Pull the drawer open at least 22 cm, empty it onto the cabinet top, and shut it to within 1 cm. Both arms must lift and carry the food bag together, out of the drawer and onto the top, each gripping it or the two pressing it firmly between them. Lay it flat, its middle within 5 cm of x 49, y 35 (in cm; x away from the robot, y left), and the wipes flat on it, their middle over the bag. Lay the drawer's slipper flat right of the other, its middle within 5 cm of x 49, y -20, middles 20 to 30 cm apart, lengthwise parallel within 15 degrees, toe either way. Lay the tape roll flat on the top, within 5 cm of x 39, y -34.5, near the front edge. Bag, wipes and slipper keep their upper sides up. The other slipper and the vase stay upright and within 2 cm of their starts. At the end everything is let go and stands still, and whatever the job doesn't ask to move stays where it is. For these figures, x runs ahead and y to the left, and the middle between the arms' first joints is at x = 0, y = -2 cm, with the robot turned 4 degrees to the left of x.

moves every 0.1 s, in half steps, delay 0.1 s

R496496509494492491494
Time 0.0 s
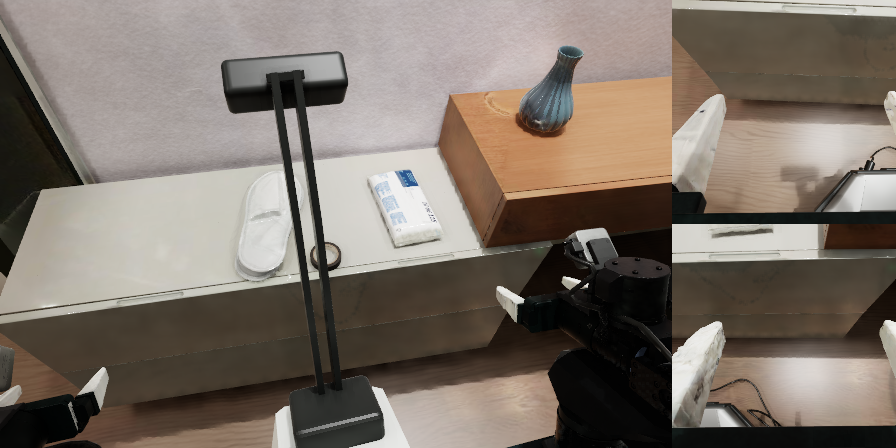C550 R573639336484557581598503517101 L412638300487559580598496519101

R494492519487486483494
R489490535477474473485
R483490546470464466488
R473496554468458465483
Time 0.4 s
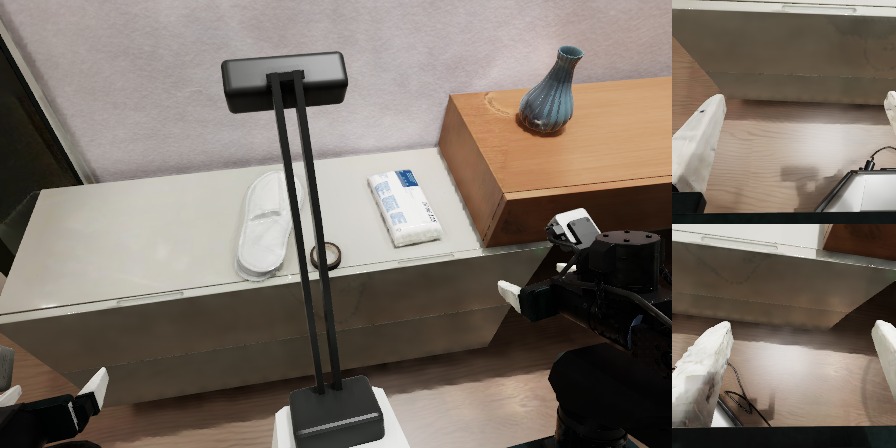C550 R572637340484566573595490530088 L412638300487559580598496519101

R472502560468458463489
R470516559468456465483
R470524561470454468488
R470538559470456468483
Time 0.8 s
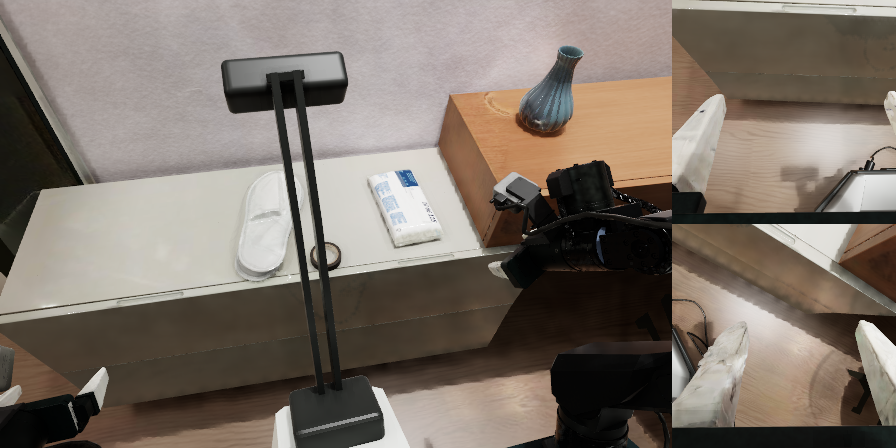C550 R567638351483583553575476562067 L412638300487559580598496519101

R464544558471454470489
R453554552471448472484
R452562550470448474490
R449572543472448476485
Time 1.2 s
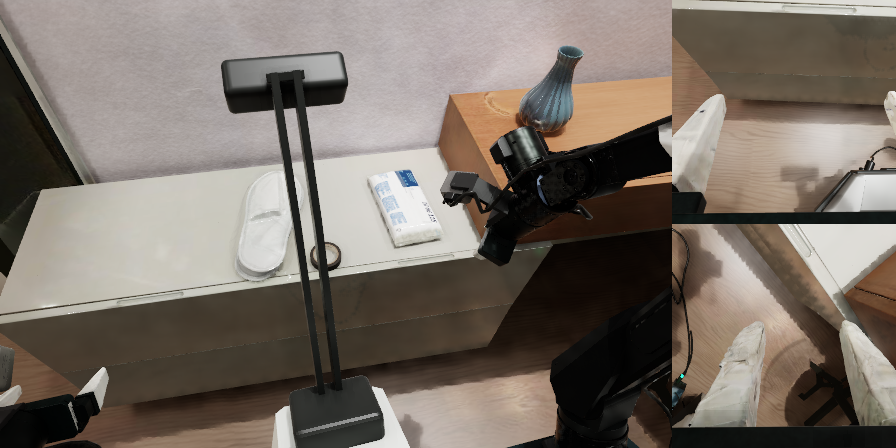C550 R560646362487594532543477587047 L412638300487559580598496519101

R448578537472448478490
R446586526471446480484
R445592522471444480489
R457578514476456485489
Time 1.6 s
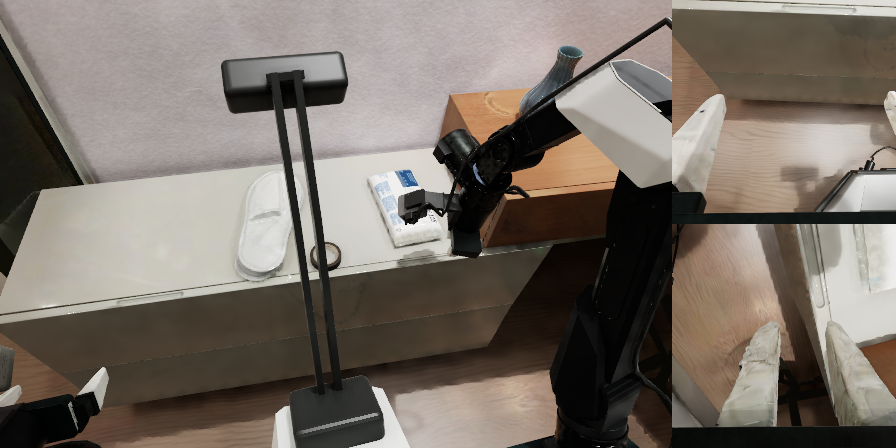C550 R551660368494599511504490599028 L412638300487559580598496519101

R464562509482468488495
R481530504491484494500
R489512502
hold
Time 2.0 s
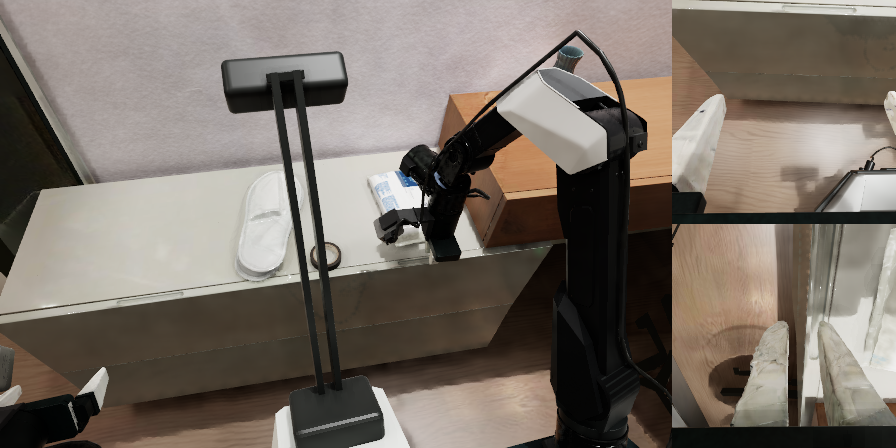C550 R545670370500600500485500599020 L412638300487559580598496519101

hold
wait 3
R498516500
R500534500
R500544500
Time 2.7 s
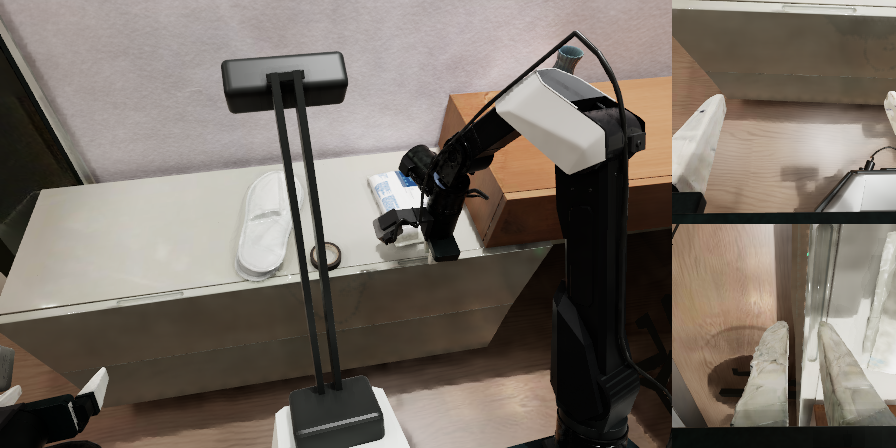C550 R545671371499600501484499599020 L412638300487559580598496519101

R505542497
R504532499
R505524497
R503516496
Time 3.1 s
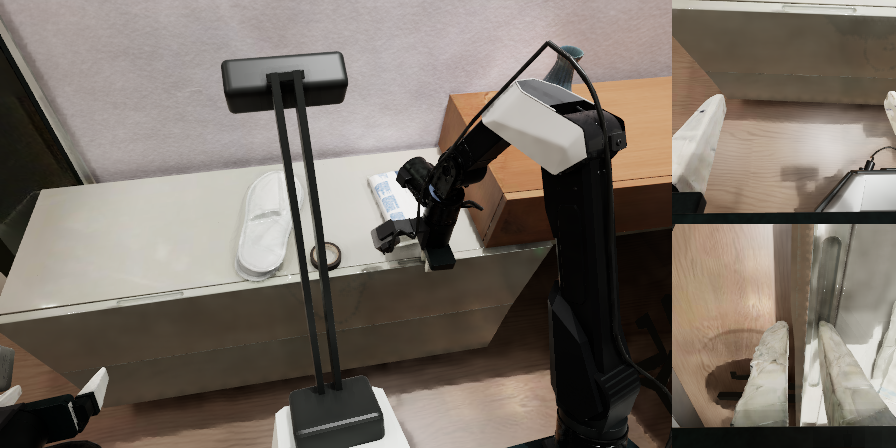C550 R545678371500600500484500599020 L412638300487559580598496519101

R502514498
R501514504500500498480
R500514510500500498480
R502514502496500499491
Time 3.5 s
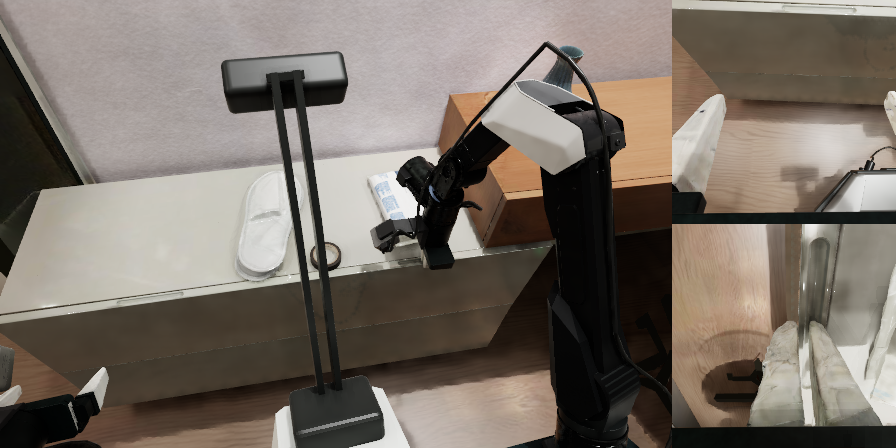C550 R544678372500600503484497599007 L412638300487559580598496519101

R502514498496500499495
R503516496496500499495
R503516496496500497495
R503514496
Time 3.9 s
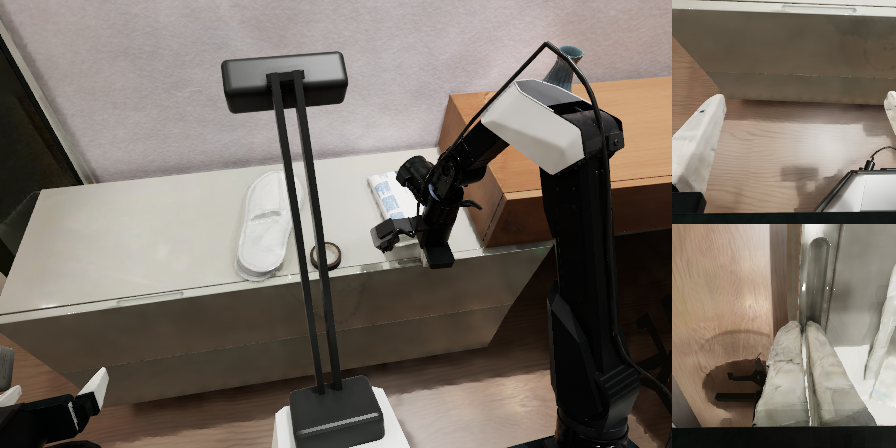C550 R544678372500600502484498599005 L412638300487559580598496519101

R503516496
R503516496
R503516496
R503514496
R503514496
R503516496
R503516496
R503516496
R503512493
R504508489
R506504469
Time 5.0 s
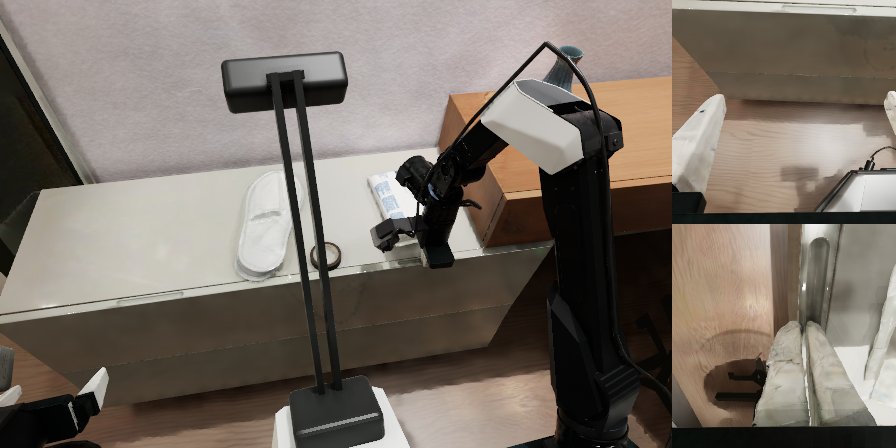C550 R544678372500600501484499599005 L412638300487559580598496519101

R510500449494500499495
R517502414488500498496
R523502382482500497496
R526502364478498496496
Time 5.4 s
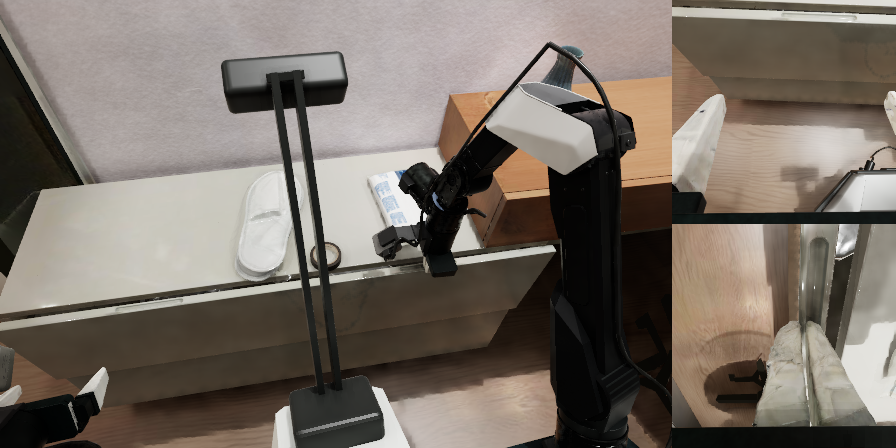C550 R545678366499600504486496599005 L412638300487559580598496519101

R526504363478496496496
R525504370482496497496
R523504382486498497496
R522504388486498497496
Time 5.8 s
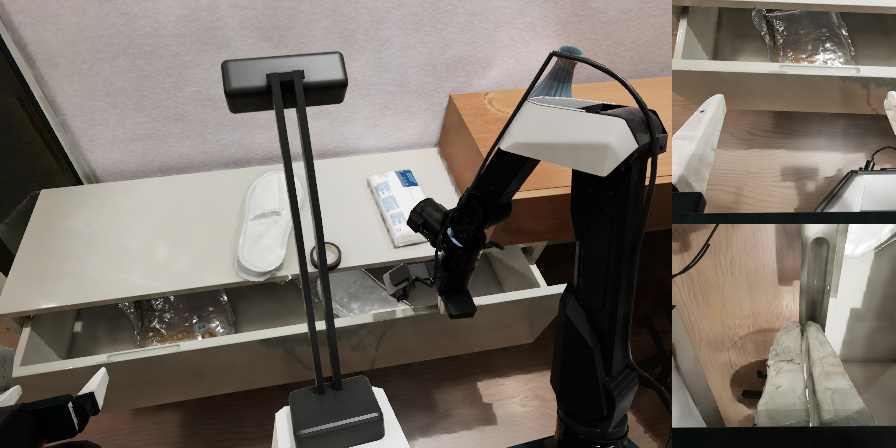C550 R549678343501600494485506599005 L412638300487559580598496519101

R521504390486498497496
R521504390486498497496
R522504388486498497496
R519504400486498497496
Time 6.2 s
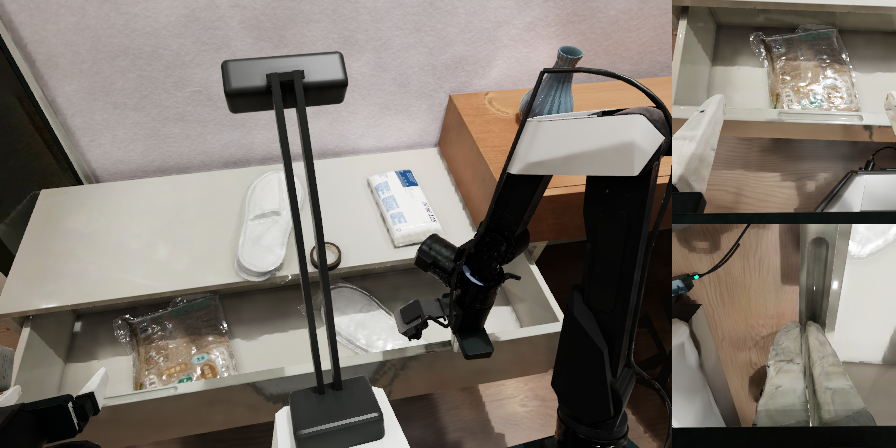C550 R552678328501600490485510598005 L412638300487559580598496519101

R516504416486496497495
R512504439490496498495
R508504459
R507504475
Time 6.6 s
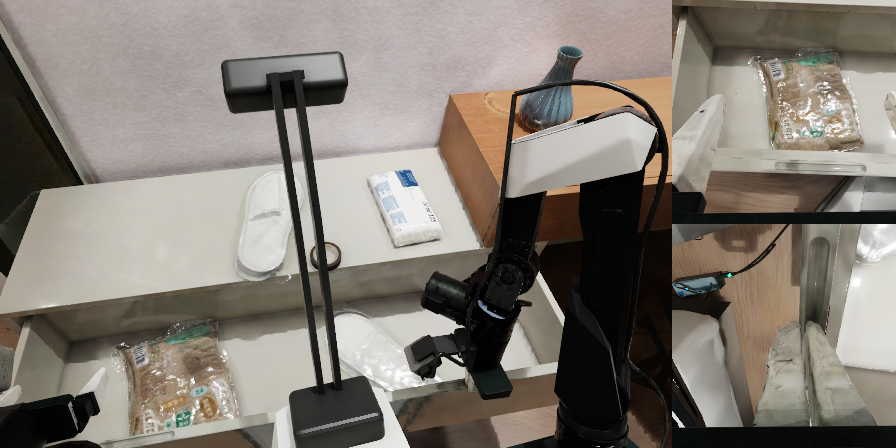C550 R554678310502598481484519597005 L412638300487559580598496519101

R505504485
R502504490500500498496
R502504492
R502504490500500498514
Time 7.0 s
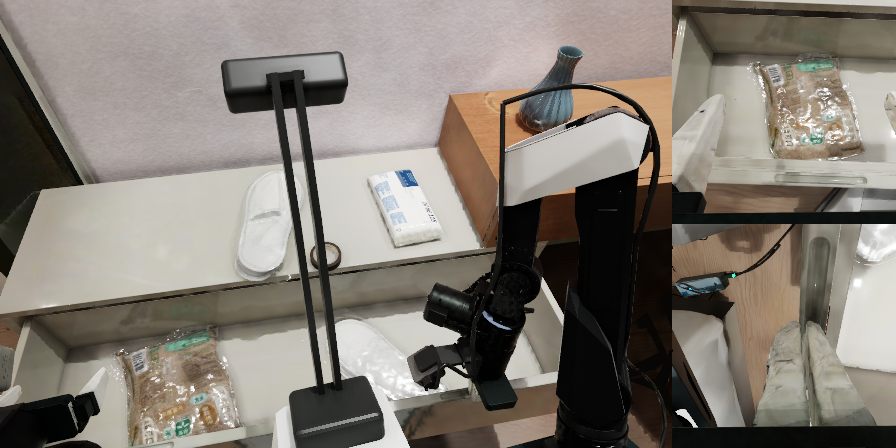C550 R555678307502598481484519597005 L412638300487559580598496519101

R502504488500500498510
R502504492500500498507
R502506500
R500506500
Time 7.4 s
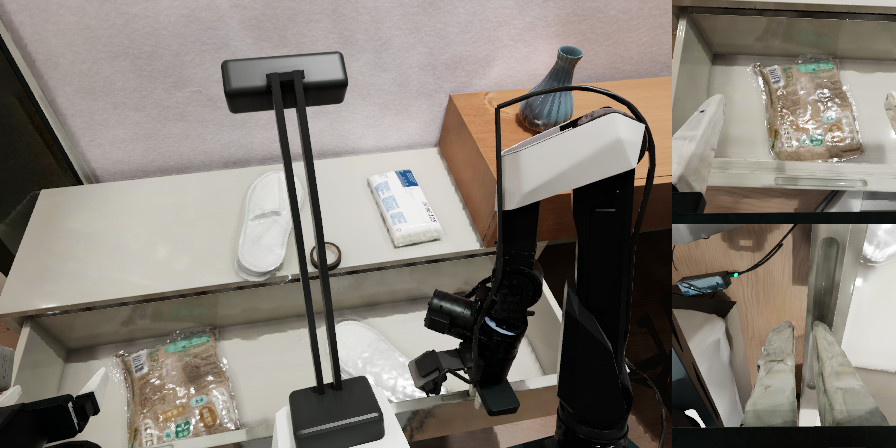C550 R555678305502598481484519597013 L412638300487559580598496519101

R500506502
R500506502
R502506500
R502506500
R500506502
R500506502
R502506500
R502506500
R500506502
R500506502
R502488502 L499502506493508507500
R502468500 L500506510483516515500
R480448519501502504500 L500510520471528523500
R458440539504504511500 L497512526464534530500
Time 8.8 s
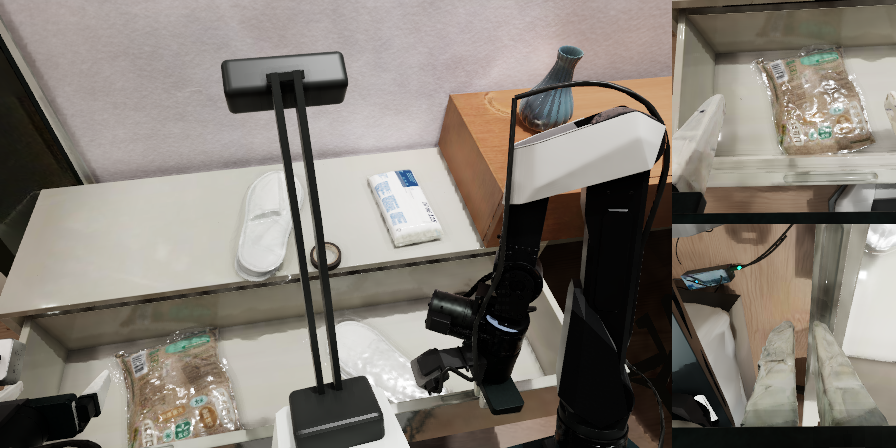C550 R557676305505598481486520597013 L412639300488562578599502514101

R420458578511512518500 L494518531460540529492
R396476604512514521500 L490524533458540527492
R388488619513520519500 L507530528460544517492
R435496573508514510500 L492524521474530509500
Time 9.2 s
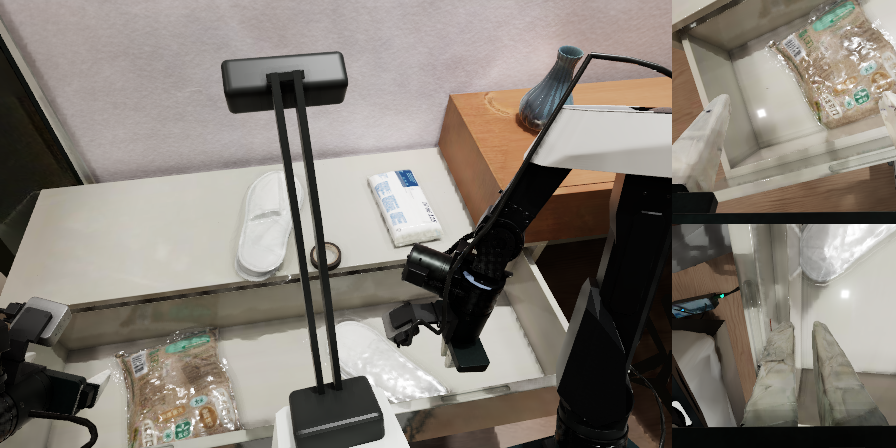C550 R541667320492599487489512599013 L411642307493579561595524479093

R435496573508512510500 L475528522471528511500
R418496586508512512500 L454540530468536518500
R387496613513518519500 L449556533460540515500
R389508591511516518500 L458570527463548503492
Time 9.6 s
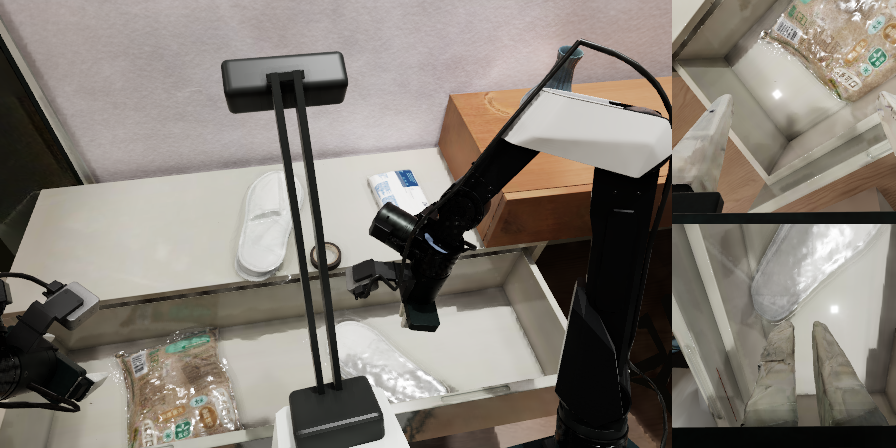C550 R525665337483598494497505600013 L408648312499589545581527449091

R389516568509516518500 L459576525466552498492
R389532536507514518500 L447592512469550492491
R387544515505512517500 L444600507472552486495
R389560485503508517495 L444610495477544483494
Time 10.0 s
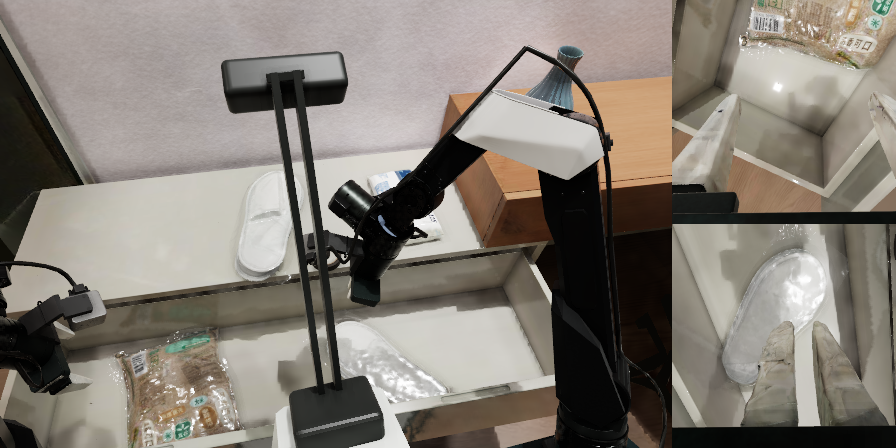C550 R503669349470595503508499600013 L400663316513596523552513416080

R388570466503508517495 L449614490483536482500
R389574454502508519500 L468608488490518488500
R389574452501506518500 L485598495495504495500
R389576452501508516500 L499590496
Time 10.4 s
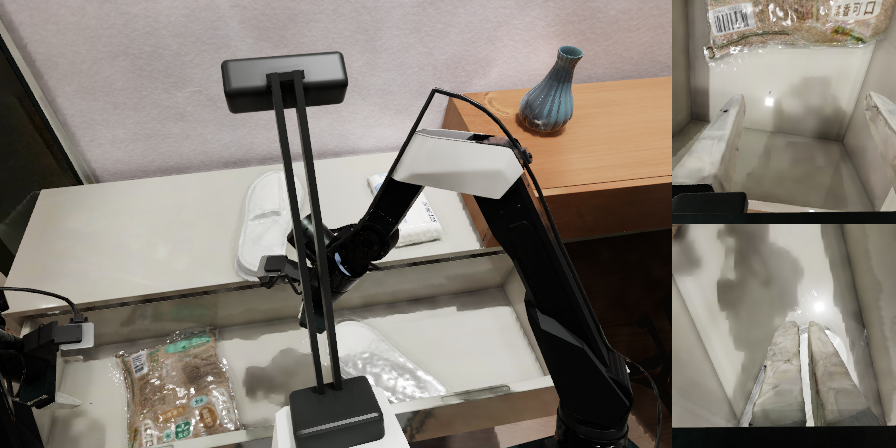C550 R484679345459591507514499599008 L392681315525596510534501406076

R389574452503508517500 L505592495
R394576457503506517492 L507594493
R399578462501506515492 L507592493
R419580488500504510500 L507592493
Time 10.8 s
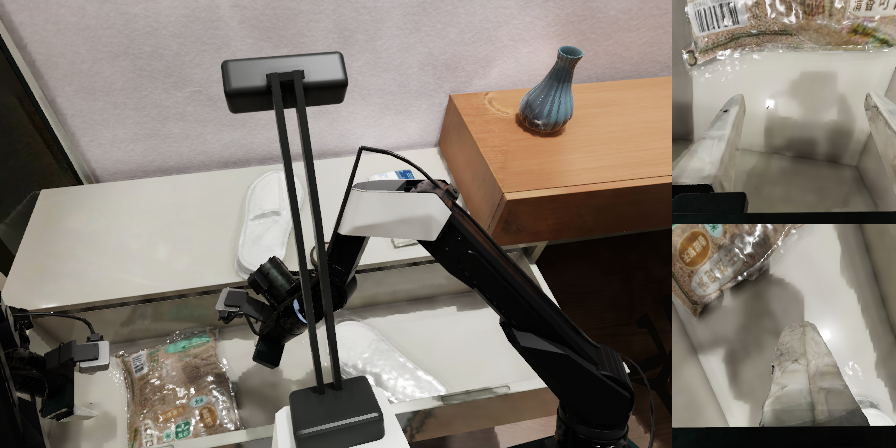C550 R460694337448584511520499598000 L391700316525596511534502406076

R435582508501500506500 L505592495
R448584527501500504500 L505576497
R452586536501502504500 L502558498
R466572528 L502530500
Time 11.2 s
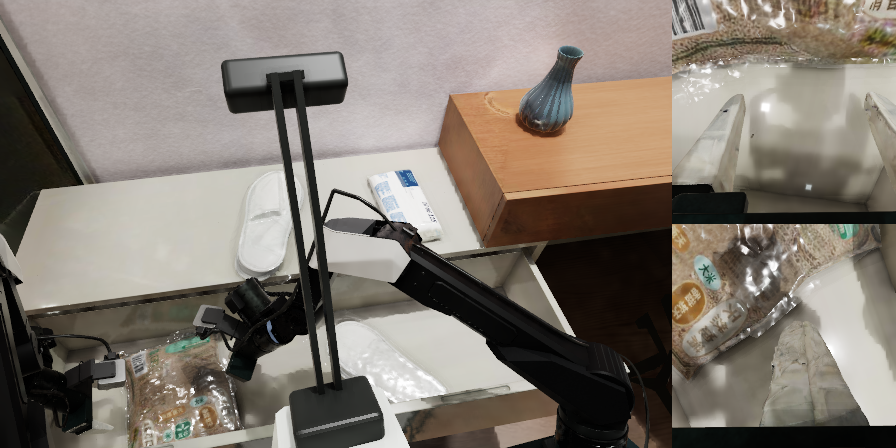C550 R447708338443581513521500598000 L391715315526596509534500406076

R476558520 L502512502
R488530510
R495510507
hold
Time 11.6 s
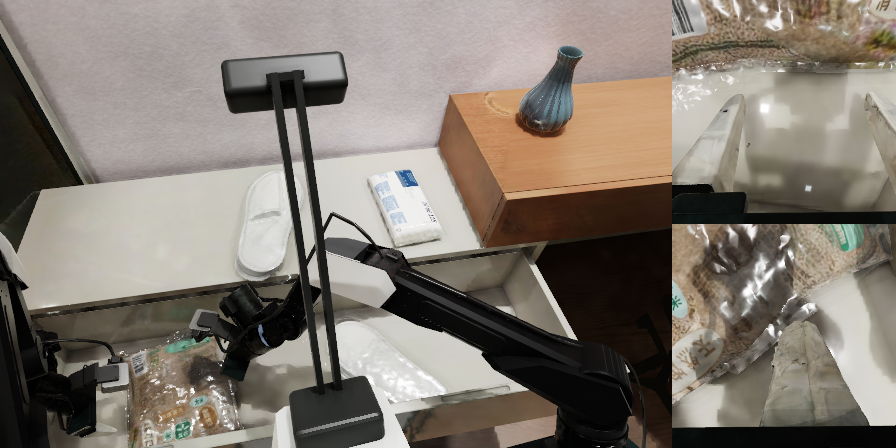C550 R442717341443581513522500598000 L392718314526596509534500406076

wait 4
R502516502 L500514502
R502530502 L500530502
R502548498500498500500 L500542500
R505556497 L501544496
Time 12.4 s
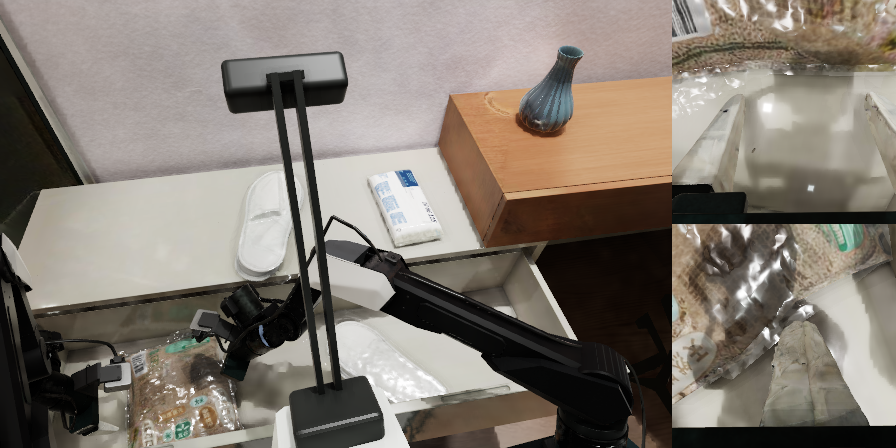C550 R442720342442581513521500598000 L391721316525596510534501406076

R504542499 L502534498
R502524500 L502526498
R498508500 L504516499
L506512501
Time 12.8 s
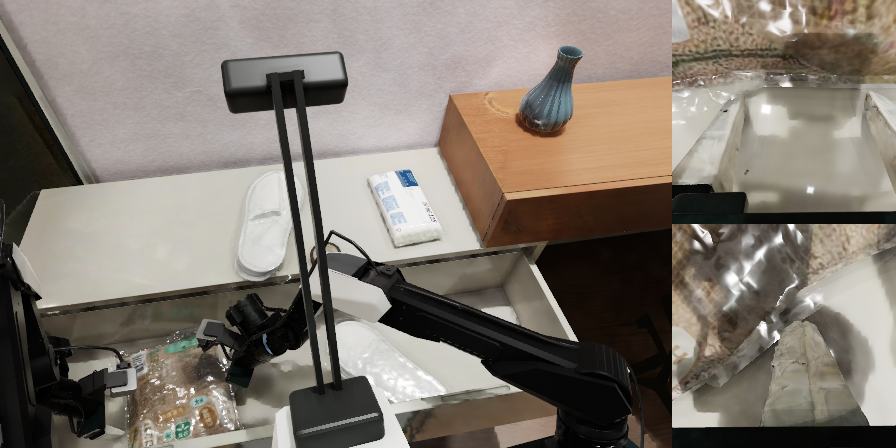C550 R443727341443581512521500598000 L391727316526596509534500406076

R493500497 L515506505503500493500
R485502493 L521502508505502487500
R481502490 L523500508505500485500
R480502486 L527500509505500483500
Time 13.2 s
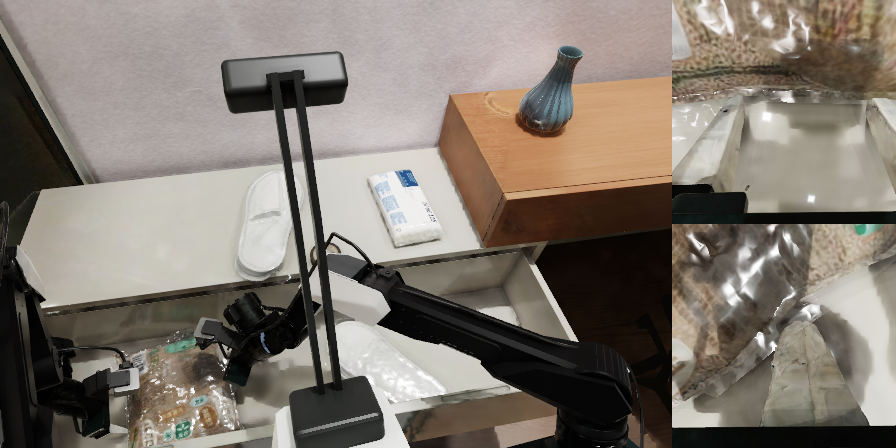C550 R441727342442581513521500598000 L393728317528595511534501406076

R483500484 L525500507505502485500
R483498484 L525500507505502487500
R485494483 L521500506504500491500
R485492483 L522500504502500490500
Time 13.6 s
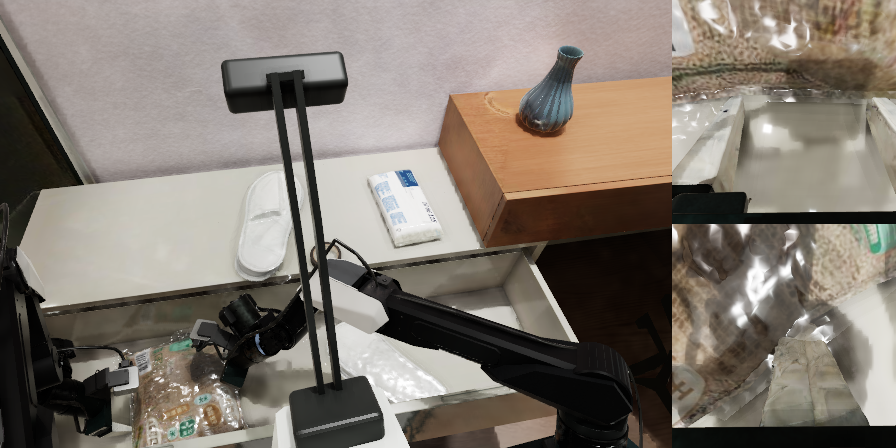C550 R440728342444582513522499598000 L395728318534593513534501406076

R487492483 L520500504502502490500
R487492483 L520500504502502492500
R487492483 L520500504503502493500
R487492481 L520500504503502493500
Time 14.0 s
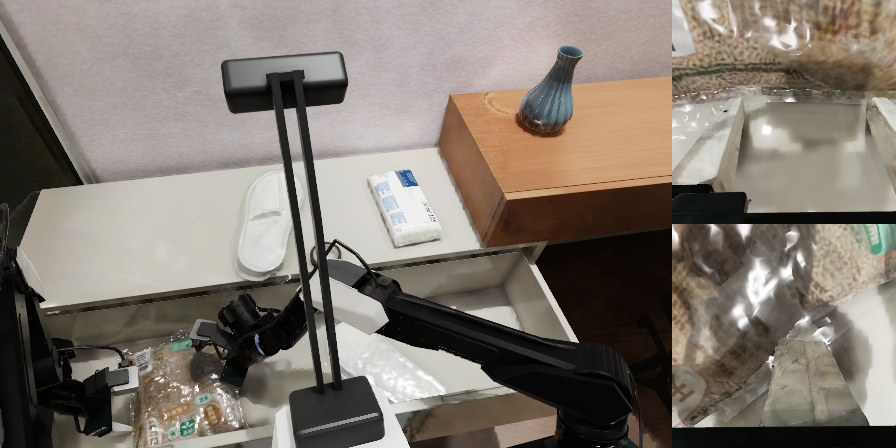C550 R440728342444582514522499598000 L395728318534593513534501406076

R487494483 L520500504502502492500
R487492483 L520500504502502492500
R489494484 L520500504502502492500
R489494484 L520500504503502493500
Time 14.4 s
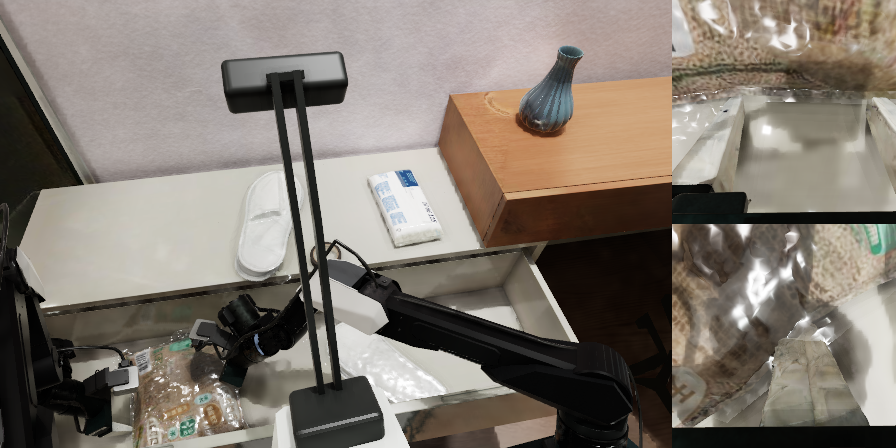C550 R440728342445582514522498598000 L395728318534593513534501406076

R489492484 L520500504503502493500
R489494484 L520500504502502492500
R489494484 L520500504502502492500
R485488485 L517498505503502494500
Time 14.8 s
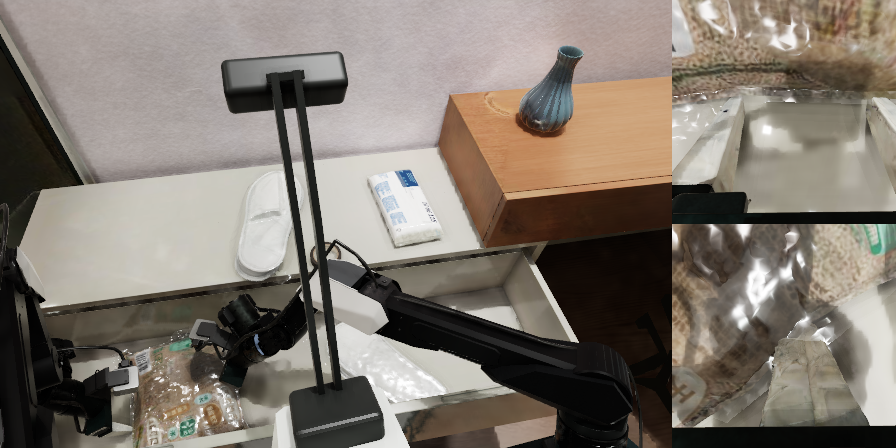C550 R440728342444582514522498598000 L395728318534593513534501406076

R480482486501496506500 L513496509
R480472488500498508500 L512490511503504494500
R478462490500500508500 L512482511501506494500
R480450486498502508500 L512472512501506494500
